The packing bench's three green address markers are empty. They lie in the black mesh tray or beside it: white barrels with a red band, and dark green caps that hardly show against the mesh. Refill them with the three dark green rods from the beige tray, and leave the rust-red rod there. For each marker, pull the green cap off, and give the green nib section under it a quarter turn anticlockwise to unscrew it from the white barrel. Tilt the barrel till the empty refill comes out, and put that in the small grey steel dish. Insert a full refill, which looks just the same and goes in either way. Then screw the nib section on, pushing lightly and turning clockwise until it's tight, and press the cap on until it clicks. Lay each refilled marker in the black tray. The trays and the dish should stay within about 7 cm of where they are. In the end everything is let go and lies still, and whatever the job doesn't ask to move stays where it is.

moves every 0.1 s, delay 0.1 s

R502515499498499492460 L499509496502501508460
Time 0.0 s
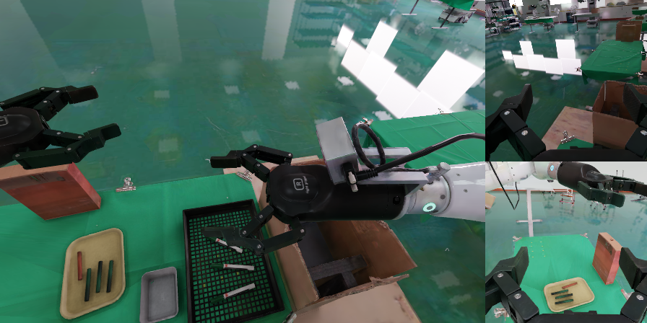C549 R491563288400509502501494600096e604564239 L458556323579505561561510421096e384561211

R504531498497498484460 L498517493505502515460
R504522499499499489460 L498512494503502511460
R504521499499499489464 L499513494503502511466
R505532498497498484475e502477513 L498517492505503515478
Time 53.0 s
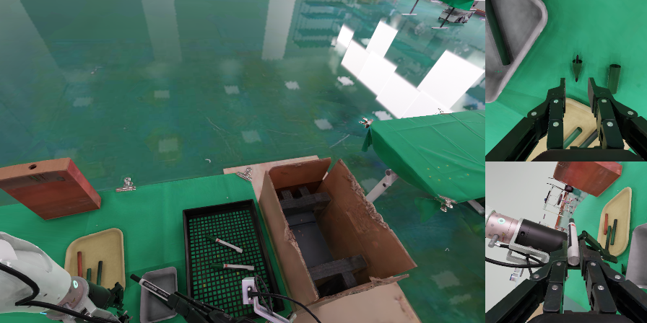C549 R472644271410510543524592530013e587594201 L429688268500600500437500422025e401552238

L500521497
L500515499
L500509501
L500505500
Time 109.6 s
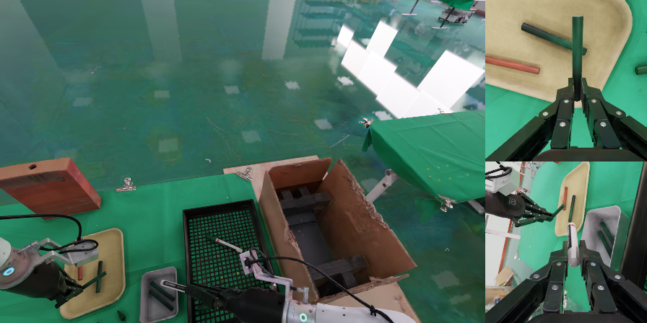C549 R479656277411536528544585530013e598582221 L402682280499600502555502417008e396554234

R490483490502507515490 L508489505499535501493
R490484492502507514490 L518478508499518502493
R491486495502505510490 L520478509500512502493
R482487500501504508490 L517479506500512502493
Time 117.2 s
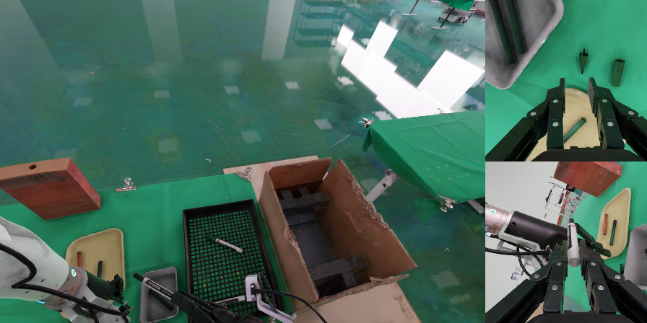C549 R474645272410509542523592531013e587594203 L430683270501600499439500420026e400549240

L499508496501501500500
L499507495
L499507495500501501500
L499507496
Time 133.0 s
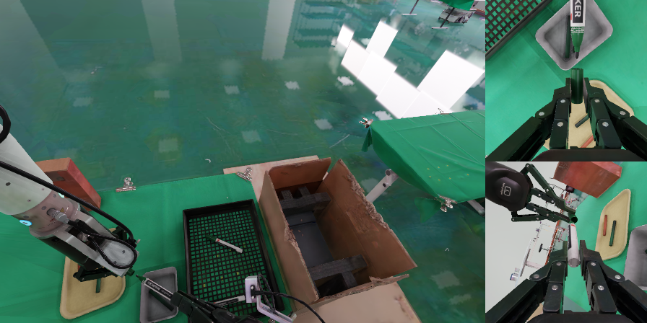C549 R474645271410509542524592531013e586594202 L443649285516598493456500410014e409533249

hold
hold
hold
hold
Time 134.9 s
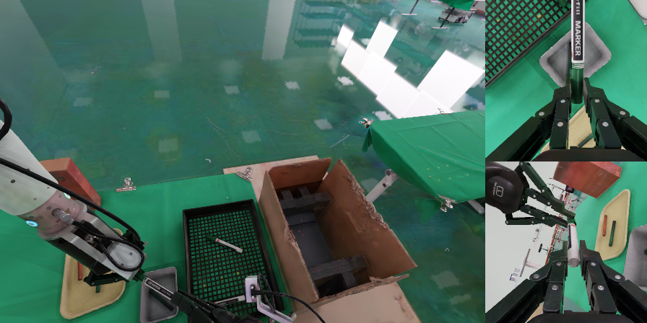C549 R474645272410509543524592531013e586594202 L451648282526596488454501411014e410533250

L510499494498498497490
L510499495e500495501
L503500499e504495503
L500499500
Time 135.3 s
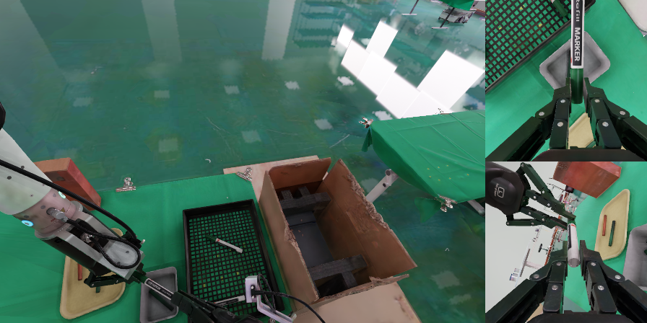C549 R474645272410509543524592531013e586594202 L452648281530594486456501410014e411535250

L500499500
hold
hold
hold
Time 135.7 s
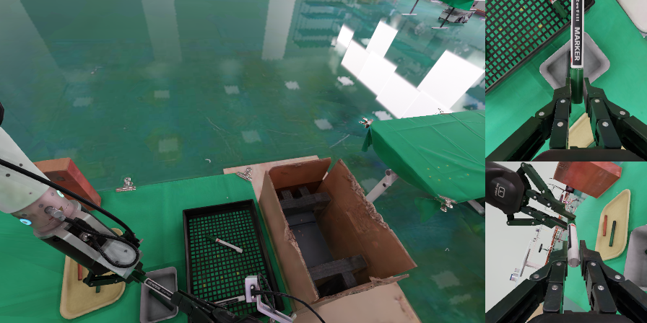C549 R474645272410509543524592531013e586594202 L452648281531594485456501410014e412534250

hold
R500500500500500500517
R500500500500500500517
R500500500500500500514
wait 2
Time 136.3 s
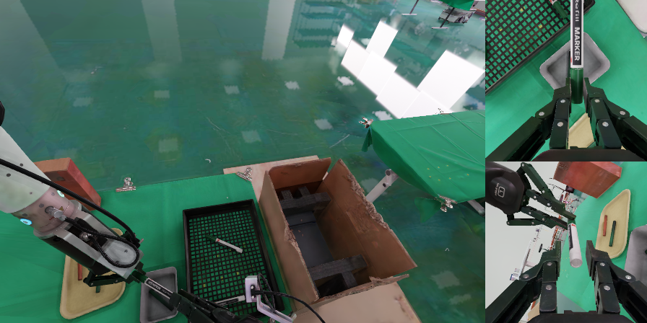C549 R474645272410509543524592531028e587594202 L452648281531594485455501410014e412534250

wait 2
R515499496500499498500
R529498492500498497500
R536501492500499496500
R526502507502496491500
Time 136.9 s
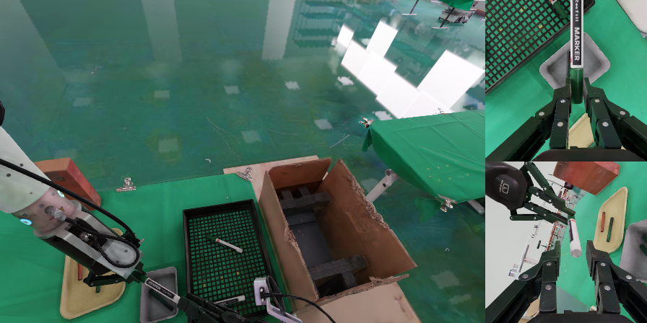C549 R480644269409511541525591532029e592591202 L453648281531594485455501410014e412534250

R517503521504492486500
R515504531506491483500
R514506529505491482500
R514506529505491482500
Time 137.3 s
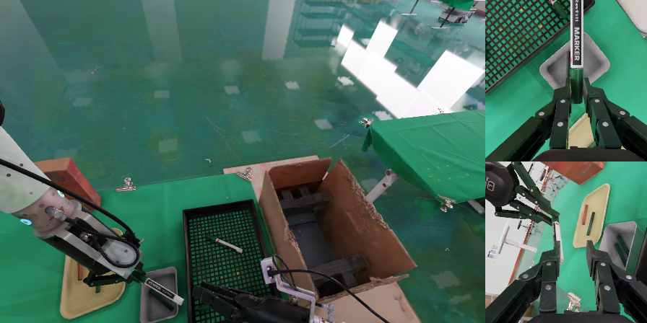C549 R486645276409526532538584538029e602581212 L453648281531594485455501410014e412534250

R514505530506491482500 Le503496502
R513505528507491483500 L511510500500494501490e495498498
R512505527507491485500 L522519502501487502490
R509503520504494489500 L519517498501491501490
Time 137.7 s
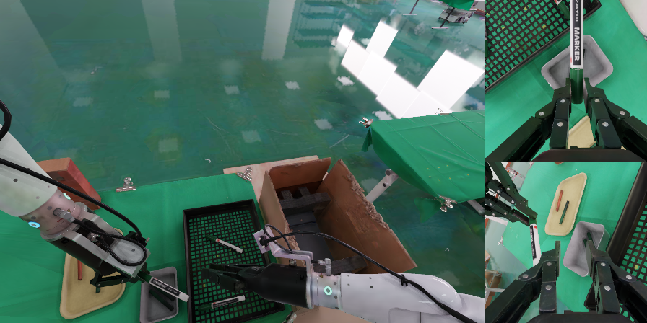C549 R491648286414546522551571549029e607568229 L456650281531594488462500407014e411534250

R507503519505494489500 L517517497501491501490
R508506518505492487500 L521521499501487502490
R506503518505494491500 L518517496501491501490
R504504517505494491500 L517517497501491501490
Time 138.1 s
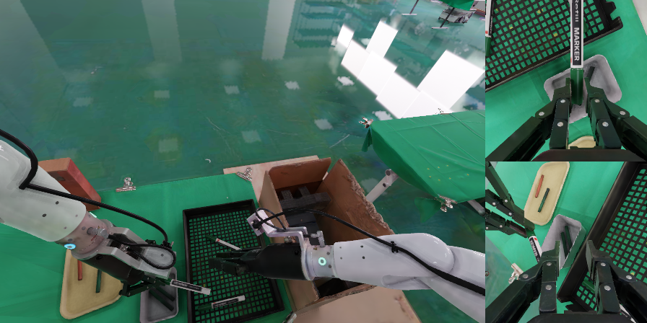C549 R494650293421559517556559557029e605560241 L465657281531595494478501402014e409536249

R505509515504492488500 L522522498501487502490
R503504516505493491500 L519518496500491501490
R503505515505493491500 L519517496500492501490e508511503
R505511513504492488500 L521522498501487502490e512512504
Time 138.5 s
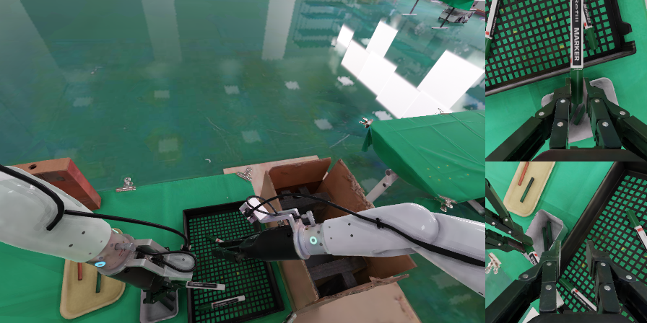C549 R496652299428569514558548566029e600556250 L473665281530595500495502400014e411538249

R502506513504493491500 L521518494501492501490
R501505511504493492500 L517520496501494501490
R504510511504493490500 L517527498502490502490
R503508512505493490500 L519527494502492501490
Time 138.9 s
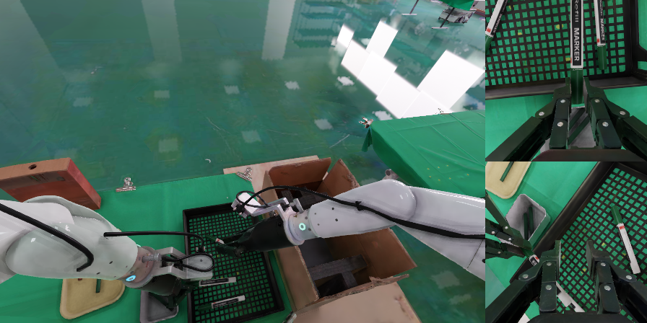C549 R498656304438578510557536574029e594552258 L482673281528596508512504401014e416543251

R502508511505493490500 L513529495503497501490e509529496
R503509512505492490500 L506534497504498501490e504537490
R502509512504492491500 L502535496504499501490
R503512513505491489500 L501532497
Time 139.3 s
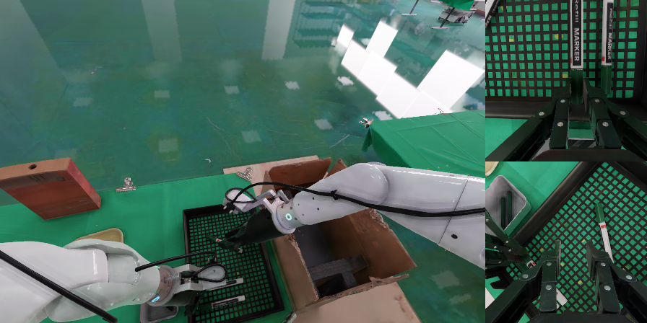C549 R500660309449585510553523582029e585548265 L487685281526595515519510402014e420553249

R504515514506489486500 L500531497
R503518516506489485500 L498519496e502519491
R502521516506489486500 L499506495e497512493
R500514508504493492500e477505506 L498502497
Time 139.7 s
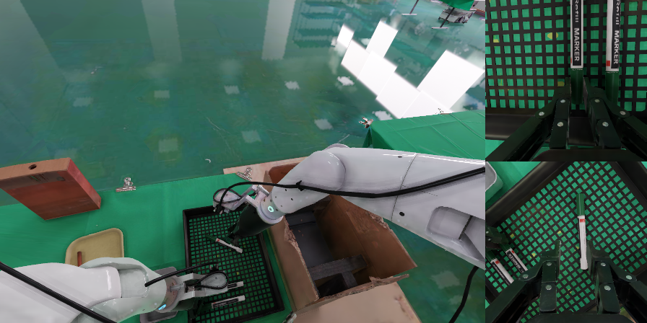C549 R503667315465593510543506590029e573547271 L488694281526595516519511402014e422562246

R498513502502497497500 L496502496
R500517501 L496502495
R500517501500499498500 L497502496
R499513501 L498501498
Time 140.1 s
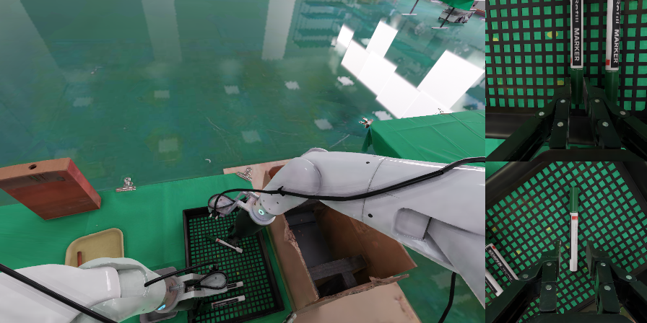C549 R503673317470595512539501592029e566550272 L488694280526595516519511402014e422563245

R498510499 L499501499e497507495
R499509499500500500500 Le497508494
R499508501 L499501498
R499507501501499499500
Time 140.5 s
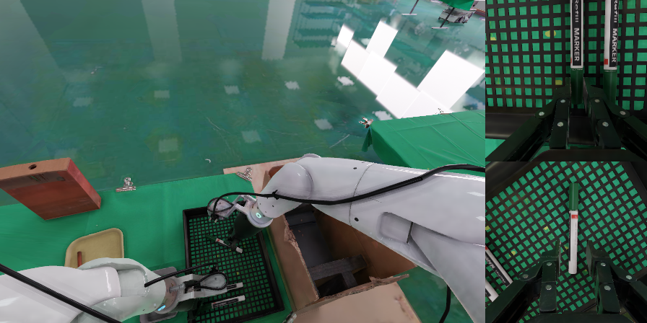C549 R503678317471595511538500592029e564552272 L488694280526595516519511402014e421564244

R499507501
R499507501
R500505500
R498501500 Le498505496
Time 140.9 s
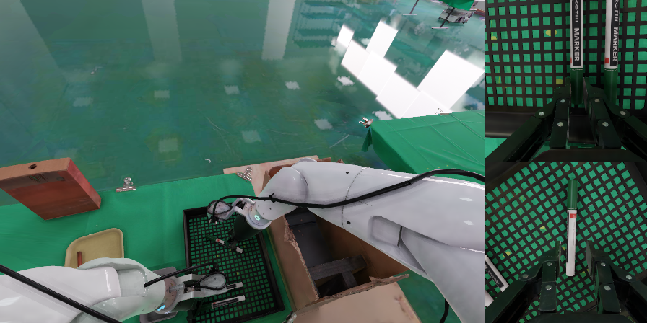C549 R504680318472595512537499593029e562554272 L487694280526595516519511402014e421565244

Le499505496
hold
hold
hold
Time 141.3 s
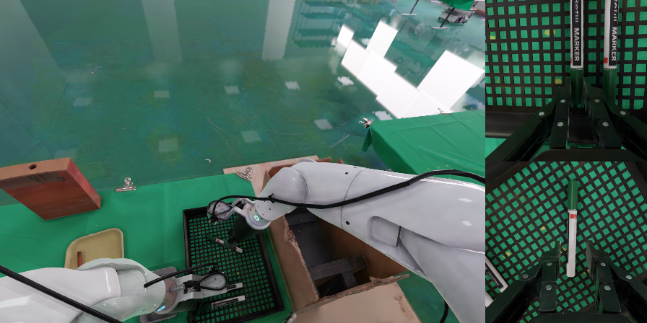C549 R503680318472595512537499593029e562554272 L487694280526595516519511402014e421566243

hold
hold
hold
hold
R500513500501500497500 L500500500500499500514
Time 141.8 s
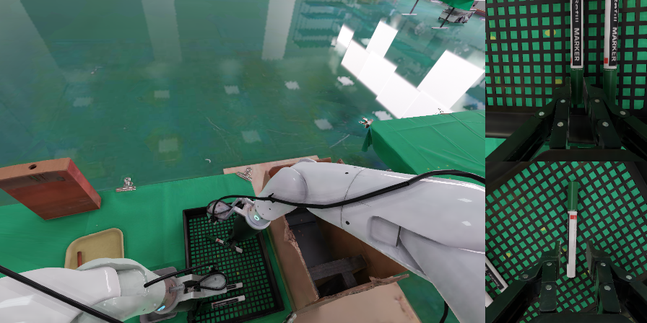C549 R503680318472595512538499593029e561555272 L487694280526595516519511402014e421566243

R500525500501500494500 L500500500500499500512
R499527497500499495500 L500500500500500500508
R498523497
R498517498 L499485500
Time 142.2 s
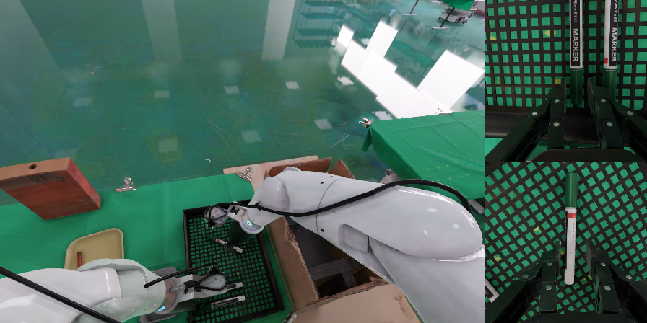C549 R503689318477597513537496593029e554559271 L488694280526595516519511402024e421565243

R498513498 L498470500499500500500
R498509499 L498469503e490487503
R499506498 L496470501497501500500e492486504
R499504499 L494468498494501500500
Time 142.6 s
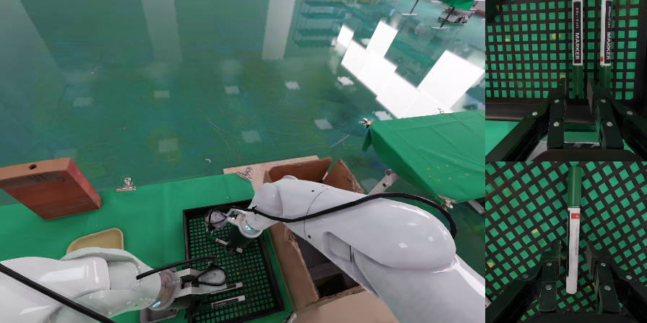C549 R503694318478597513537497593029e551563269 L487684279526596514518509402024e418560245

R500502500 L495469501495500500500
R500501500500500500470 L491480502498508501508
R500500500500500500470 L487487501501515501508
R500500500500500500482 L484488503502516501506
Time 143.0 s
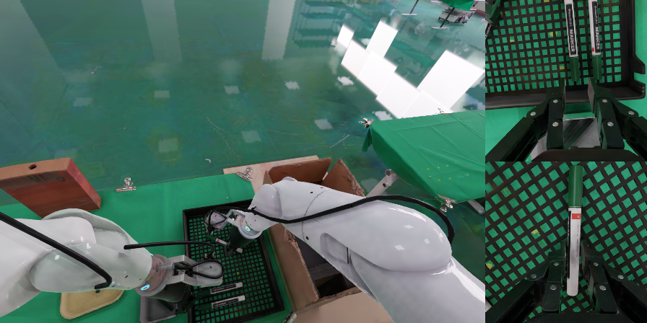C549 R503695318478597513537497593015e550564269 L484674279526596507508505400028e416553248

R500500500500500500488 L485488502502517502500
R500500500500500500488 L485488503502516502500
R500500500500500500488 L486488503502517502500e495495499
R500485500 L487490503502514501500e496497499
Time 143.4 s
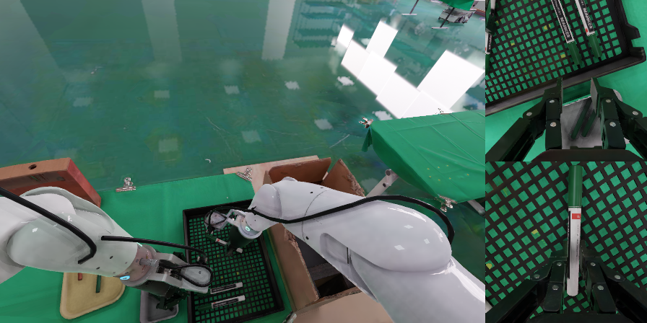C549 R503695318478597513537497593013e551563269 L478669280525597503481508402032e414549248

R500470500 L490492501501510501500
R505463505 L490493501501510501500
R508476505 L494495502501507501500
R502476501500502501490 L493494502501507501500
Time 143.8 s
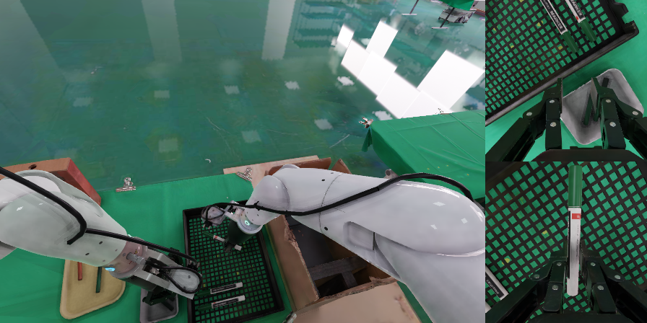C549 R501684317477596512537497593013e556556272 L474666281524597501464510407032e412547248

R498470495498504503490 L491493501502511501500
R496466497498504505490e521487501 L491492502502511501500
R491473492495508509490e524498496 L488490502502513501500
R485479487493510512490 L486488503502516502500
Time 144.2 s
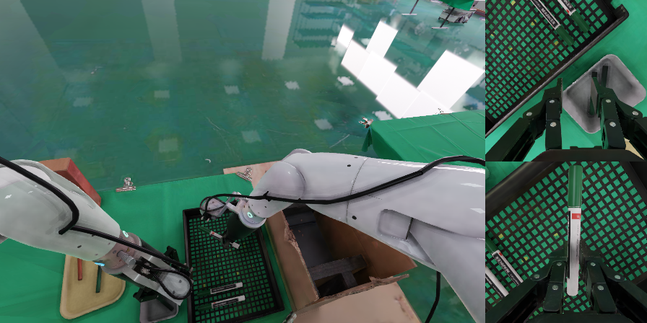C549 R498672315471595511543503590013e563550273 L470663281523597500449512415032e412545248

R484487482491511513490 L485488503502517502500
R482491483491512514490 L487488502502517501500
R482492483492512514490 L486488502502517502500
R482492483492511513490 L485488503502517502500
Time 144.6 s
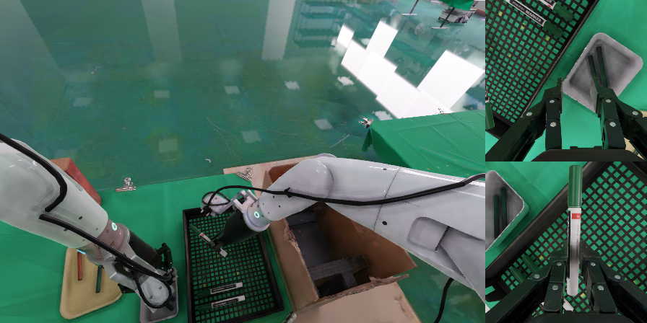C549 R490666308453588506553523581013e572553269 L464658282520598497428513432032e411541249

R482493483491511513490 L487488503502517502500
R481493483491511514490 L487488502502516502500
R481493482492511514490 L487487502503517501500
R482493483492512514490 L486487503503517501500
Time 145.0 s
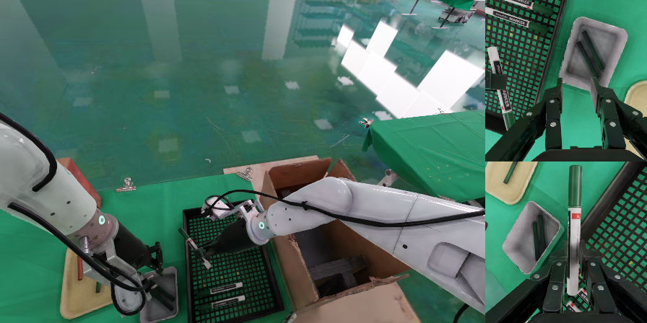C549 R480663300437578505558543569013e580560263 L458654283517598495412513454032e411537250

R482493483491512514490 L485488502502517502500
R482493483491511513490 L486488502502517502500
R480493482491511513490 L486488503502517502500
R480493482492511514490 L486488503502517502500
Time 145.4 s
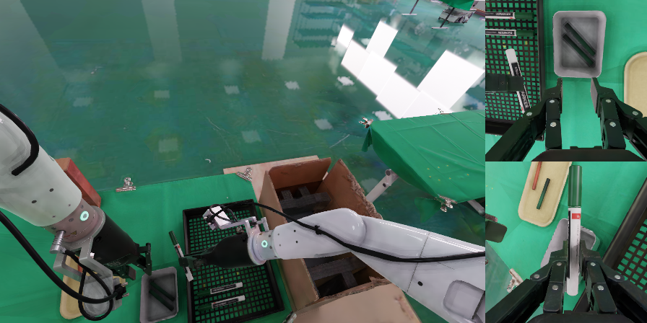C549 R471659293423564508557563553013e585569254 L452649283513599495403512480032e410534250

R481494482491511514490 L486488503503517502500
R482494481490512514490 L486488502503517501500
R479492481491512514490 L484488502502517502500
R478493480491511514490 L484487503502517502500e498483499
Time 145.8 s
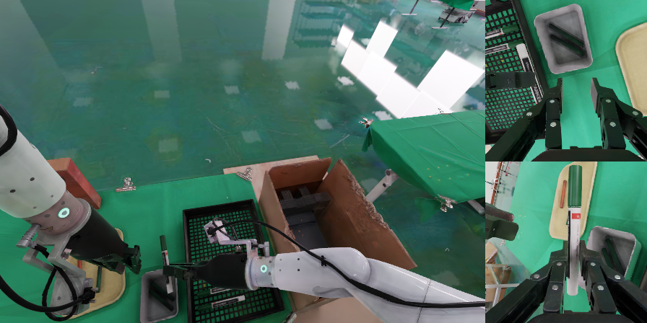C549 R462656287413548515550579536013e587581241 L446644284510599495401510507032e409530249

R478492481491511514490 L491492503502510501500e499485499
R478492480490511514490 L498498502
R477492480490511514490
R477492480491511515490
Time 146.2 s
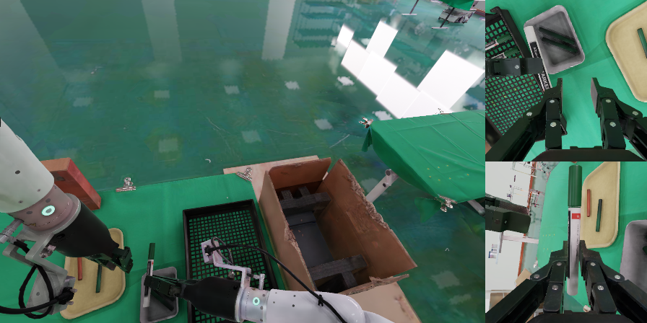C549 R453652280409532525537591520013e583592224 L443641285508600496402509519032e408526249

R478492481491510514490
R481492483492508512490
R484492488494506510490 Le502492501
R491495493496504506490 Le502492501
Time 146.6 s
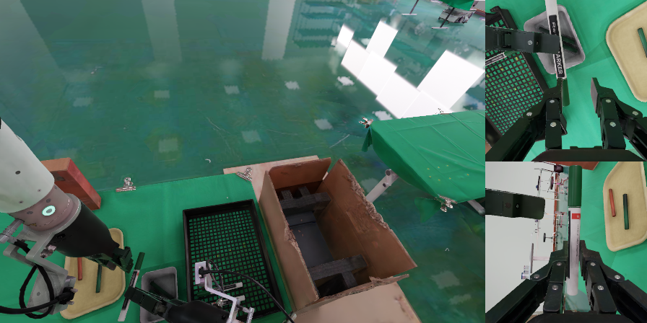C549 R446650274408519534522597506013e573600208 L443642285508600496402509519032e408526249

R492495494497503504490
R493496495498504505490
R492496494498503505490
R493496494497503504490e492502493
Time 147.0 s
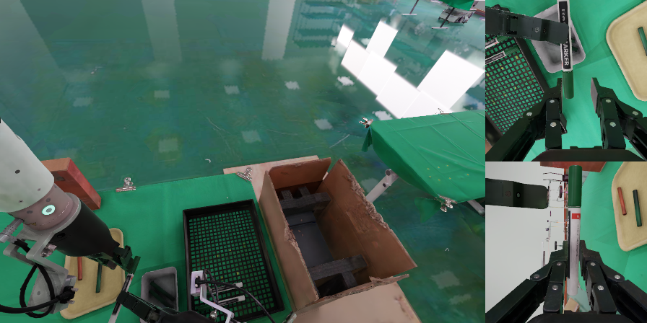C549 R443649271409514538515599501013e567602202 L443641285508600496402509519032e408524249

R494495496498503504490
R494498493497502504490
R493497494497502504490
R495497497499502503490
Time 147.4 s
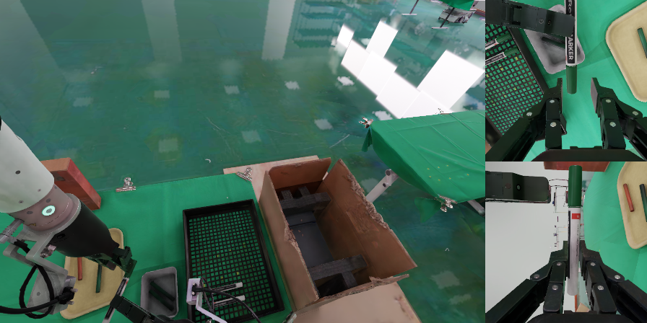C549 R440648269410510541510599497013e564603199 L443642285508600496402509519032e409524249

R498498499
Re503500503 Le502495501
Re504499503 Le502495501
hold
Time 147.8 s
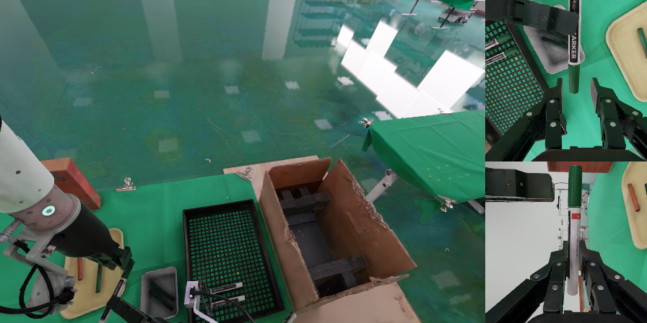C549 R439647269410508543508600497013e562603198 L443642285508600496402509519032e409523249

hold
hold
hold
hold
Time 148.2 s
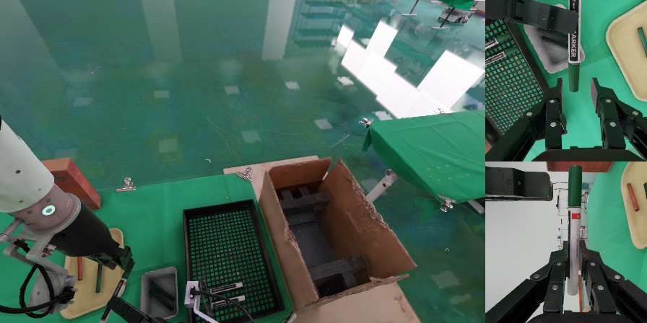C549 R440647269410509543508600497013e562603198 L443641285508600496402509519032e409523249

hold
hold
L502507501
L505515502
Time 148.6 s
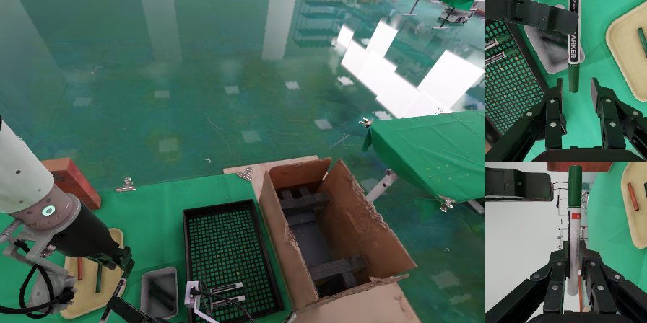C549 R440647269410509543508600497013e563603198 L443642285508600496402509519032e409523249

L503517501
L501514500
L499510500
Re505499505 L499506500
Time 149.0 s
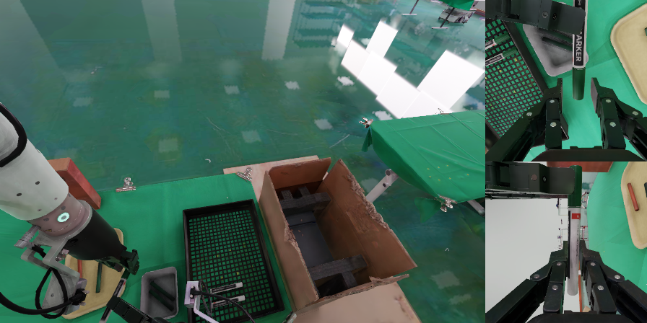C549 R440647269410509543508600497013e563603198 L445647285508600496402509519032e410526250

Re505499505 L499503500500500500468
L499502500500500500468
L499501500500500500481
L500500500500500500488
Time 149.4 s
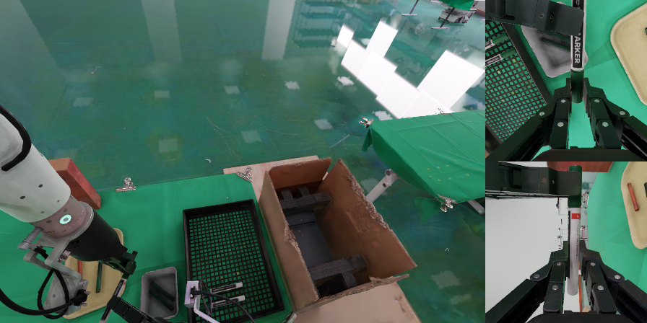C549 R440647269410509543508600497013e564603200 L445648285508600496402509520013e410527250

L500500500500500500488
L499500500500500500488
R500500499500500500520 L500500500
R500500499500500500520 L500500500
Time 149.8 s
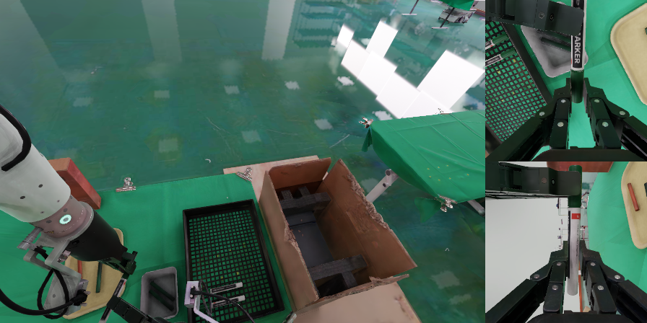C549 R440647269410509543508600497014e564603200 L445649285508600496402509520013e410527250

R500500500500500500516
hold
hold
hold
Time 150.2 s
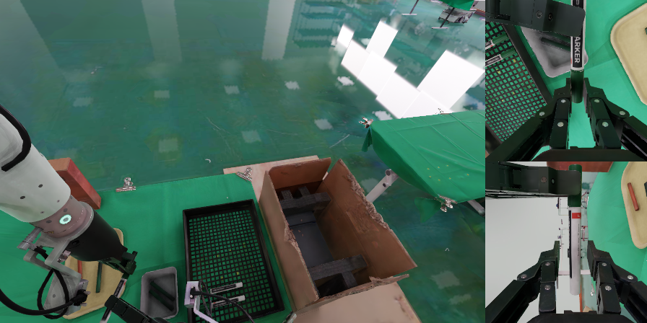C549 R440647269410509543508600497031e565603199 L445648286508600496402509520013e410527250

hold
R513499494
R527497487
R534499485
R534499486 L500500500499487501490
R534498487 L500500500498474501490
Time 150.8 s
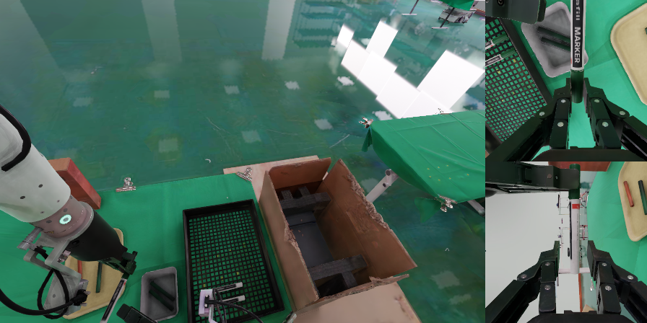C549 R449646264410508543508600497031e572600195 L445649285508600496402508515013e410527250

R534498487501500499500 L500500500498473501490
R535498494505499497500 L500500501498471501490
R536497499508499496500 L500500501497468501490e500504500
R531498502507500497500 L500499501498474501490e500505500
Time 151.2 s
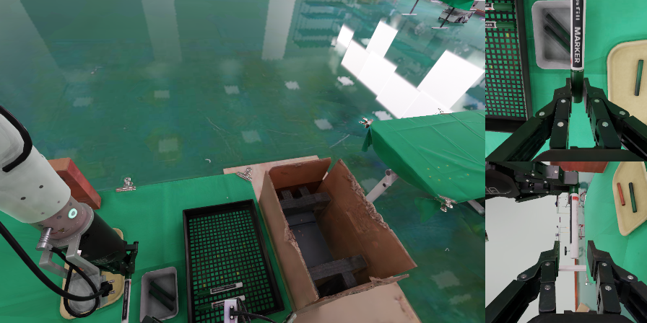C549 R463645260410509542511599502031e581596192 L445649285508600496405507471013e410527250

R523499509510499495500 L500500499498470501490
R518500519514498493500 L500500499497461501490
R511499515509499496500 L499500501498477501490
R506499513508500497500 L499499502498481501490
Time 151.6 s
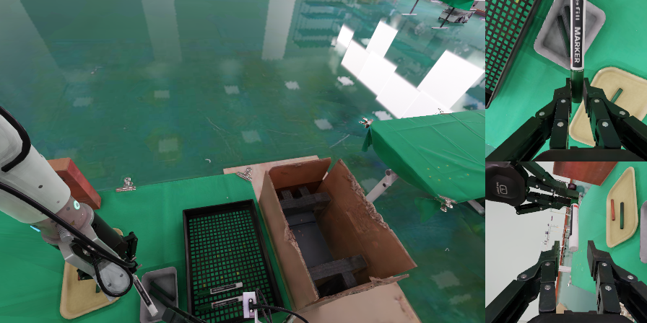C549 R472644264410509542518597517031e585594194 L445649285508600496428503430013e410528250

R505500514510499496500 L500499501498474501490
R505499517509499496500 L500499500498475501490
R502499510506499498500 L500500500499486501490
R497500506 L500500501500497500490
